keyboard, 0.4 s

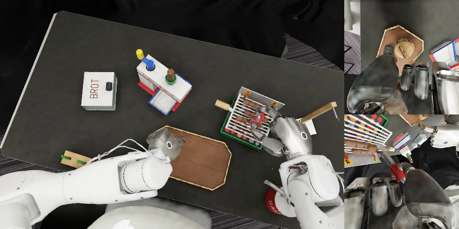R 231 763 192, -57 69 44, -45 18 -87, 14, tips -38 -90 196, -36 -112 198, -17 -80 100, 3 -81 93, 21 -87 83. L -24 904 130, -21 97 15, 59 0 81, 79, tips -46 60 201, -46 153 200, -12 80 100, 7 81 93, 26 87 83. Camera 972, 0 96 26, 100 0 0

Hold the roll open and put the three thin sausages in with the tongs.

R> x14 L> a2 f18 w2 z3
